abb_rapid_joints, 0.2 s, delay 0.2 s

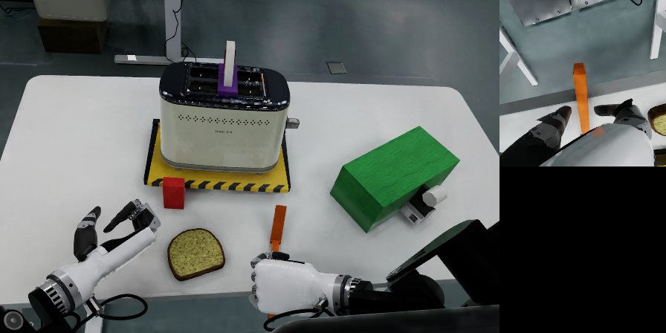R joints 76 -6 -20 113 -136 29 -33, 262 43 22, 40 -6 -91, 25 97 5, 22, tips 20 131 184, 24 174 204, 3 129 154, -17 138 147, -37 148 142. L joints 9 63 -59 -105 -119 10 29, 376 298 123, 97 13 -18, 14 -99 1, 51, tips -29 96 198, -32 179 206, -4 124 152, 14 136 145, 32 148 139. Camera -3 196 690, 62 -16 -77, -11 -99 12
T_ROB_R: MoveAbsJ [75.7,-5.7,-19.8,112.8,-136.0,28.5,-33.1], vmax, fine, tool0;
T_ROB_R: g_MoveTo 22.2;
T_ROB_R: Set_thumb [20.1,130.9,183.7];
T_ROB_R: Set_index [24.0,173.5,203.9];
T_ROB_R: Set_middle [2.8,129.1,153.6];
T_ROB_R: Set_ring [-17.1,138.4,147.2];
T_ROB_R: Set_little [-36.7,148.3,142.1];
T_ROB_L: MoveAbsJ [9.2,62.8,-59.0,-104.7,-118.7,10.1,29.1], vmax, fine, tool0;
T_ROB_L: g_MoveTo 50.6;
T_ROB_L: Set_thumb [-29.1,95.6,197.9];
T_ROB_L: Set_index [-32.1,178.5,206.4];
T_ROB_L: Set_middle [-4.2,123.6,151.9];
T_ROB_L: Set_ring [14.0,136.1,145.4];
T_ROB_L: Set_little [32.2,147.5,138.7];

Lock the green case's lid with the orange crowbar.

T_ROB_R: MoveAbsJ [76.3,-6.1,-19.5,113.3,-135.6,28.7,-33.0], vmax, fine, tool0;
T_ROB_R: g_MoveTo 28.9;
T_ROB_R: Set_little [-36.7,148.3,142.0];
T_ROB_L: MoveAbsJ [9.2,62.3,-59.1,-104.9,-118.5,10.2,29.1], vmax, fine, tool0;
T_ROB_L: g_MoveTo 55.9;
T_ROB_L: Set_thumb [-28.7,96.1,197.9];
T_ROB_L: Set_index [-31.8,178.0,206.5];
